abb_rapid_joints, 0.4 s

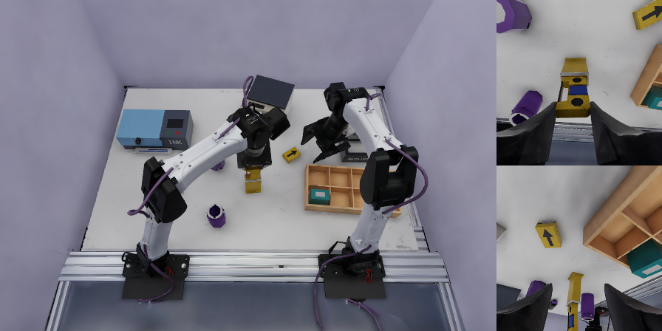R joints 8 109 96 -75 -8 71, 343 -192 133, 1 15 -99, -89 -46 -7, 73. L joints -51 115 116 -80 -18 -56, 268 2 172, 33 4 -94, 10 -99 -1, 45. Camera -150 10 957, 47 1 -88, 0 -100 -1
T_ROB_R: MoveAbsJ [8.4,108.8,96.2,-75.3,-7.9,70.9], vmax, fine, tool0;
T_ROB_R: g_MoveTo 72.7;
T_ROB_L: MoveAbsJ [-50.9,115.2,116.2,-80.0,-17.6,-55.7], vmax, fine, tool0;
T_ROB_L: g_MoveTo 45.2;

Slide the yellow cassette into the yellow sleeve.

T_ROB_R: g_MoveTo 72.6;
T_ROB_L: MoveAbsJ [-50.2,115.2,114.3,-78.1,-16.4,-55.5], vmax, fine, tool0;
T_ROB_L: g_MoveTo 0.0;
